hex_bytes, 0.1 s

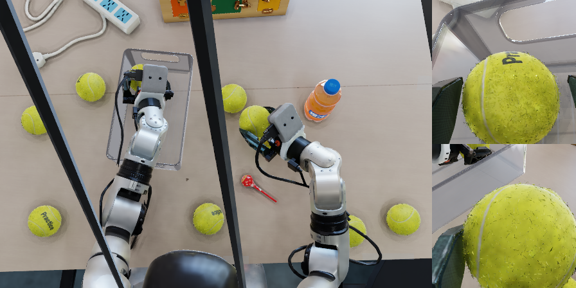R 78 808 262, -68 38 62, 71 13 69, 62. L -160 884 393, -21 45 87, 94 35 4, 71. Camera 932, 0 97 26, 100 0 0

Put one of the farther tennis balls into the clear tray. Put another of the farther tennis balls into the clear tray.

83F7A188B84480081477E8607C07A77E88297D40FA
